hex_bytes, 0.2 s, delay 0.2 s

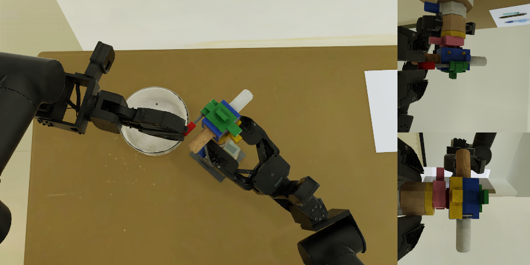R 39 957 272, -74 -25 62, 64 -1 77, 47. L -34 875 249, 97 0 -25, 1 -100 2, 13. Camera 1156, 0 96 27, 100 0 0

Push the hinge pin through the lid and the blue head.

8017FA7FC800800800FA98327FA825800800800FFF
